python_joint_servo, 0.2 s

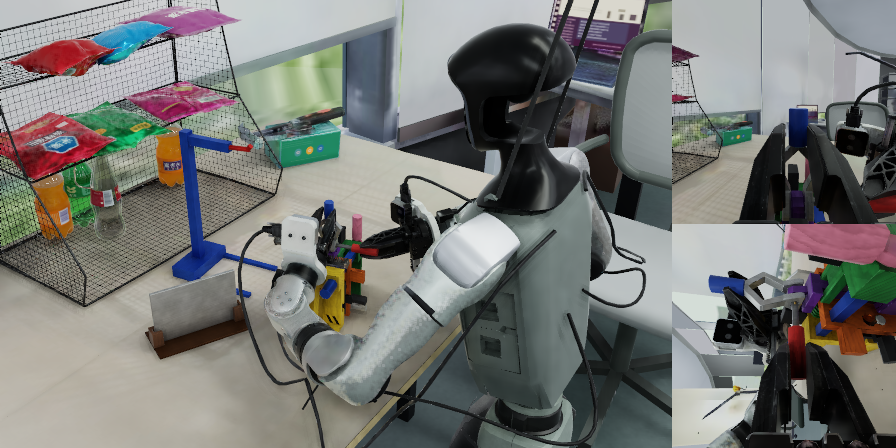R joints 7 -25 11 -42 110 27 -22, 223 -12 128, 66 74 -14, 3 -21 -98, 13. L joints -37 44 -48 10 -70 -35 -49, 282 11 183, 21 -89 41, -97 -23 0, 14. Camera -261 819 710, 48 -73 -49, -84 -55 0
right.servo_j([0.120, -0.435, 0.196, -0.738, 1.925, 0.470, -0.388])
right.gripper.move(0.013)
left.servo_j([-0.648, 0.770, -0.831, 0.176, -1.226, -0.608, -0.859])
left.gripper.move(0.014)

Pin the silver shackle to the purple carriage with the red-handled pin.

right.servo_j([0.092, -0.389, 0.177, -0.708, 1.923, 0.500, -0.409])
right.gripper.move(0.000)
left.servo_j([-0.645, 0.772, -0.830, 0.175, -1.227, -0.610, -0.865])
left.gripper.move(0.000)
